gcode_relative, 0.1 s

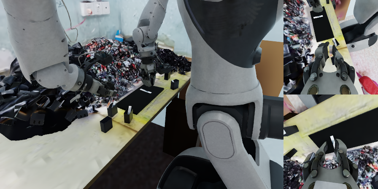R 280 -60 55, -19 7 -98, 35 94 0, 23. L 287 221 143, -21 -77 -60, -96 28 -1, 9. Camera -111 654 472, 45 -73 -51, -85 -53 0

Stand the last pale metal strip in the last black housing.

T1 G91 G1 X0.2 Y0.7 Z-1.9 A-0.6 B-1.5 C1.9 S24.4
T2 G91 G1 X0.8 Y2.0 Z-1.1 A-1.7 B0.2 C1.6 S0.0
